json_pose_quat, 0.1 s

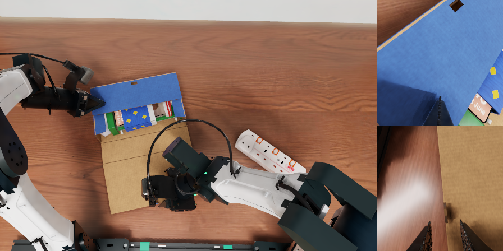R 131 75 42, -21 60 -77, 97 23 -8, 27. L 391 267 78, 28 -67 -69, -56 -70 45, 0. Camera 43 1 750, 39 1 -92, 2 -100 -1
{"right": {"position": [0.131, 0.075, 0.042], "rotation": [0.290, -0.594, -0.729, -0.179], "gripper": 0.027}, "left": {"position": [0.391, 0.267, 0.078], "rotation": [0.314, 0.891, -0.229, 0.237], "gripper": 0.000}}

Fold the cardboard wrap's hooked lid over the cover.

{"right": {"position": [0.133, 0.085, 0.039], "rotation": [0.287, -0.592, -0.730, -0.188], "gripper": 0.018}, "left": {"position": [0.390, 0.268, 0.076]}}
